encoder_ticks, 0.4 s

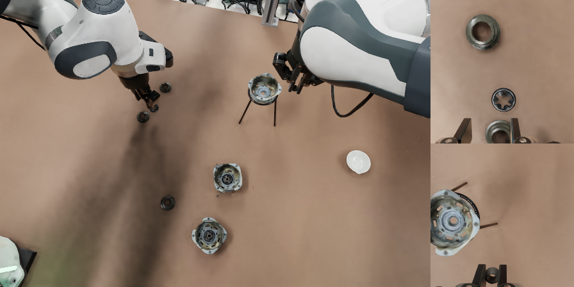R joints 28 30 15 -84 -9 115 43, 546 -87 232, 2 -1 -100, 0 -100 1, 14. L joints 4 26 -27 -124 26 146 -18, 519 311 56, 3 3 -100, -41 -91 -4, 39. Camera 147 1 757, 38 9 -92, 25 -97 0
2365,2395,2214,1087,1940,3353,2533,14,2089,2348,1744,638,2349,3710,1842,39

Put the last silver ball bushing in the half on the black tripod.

2414,2526,2217,1277,1933,3282,2551,0,2094,2377,1736,660,2324,3708,1853,39
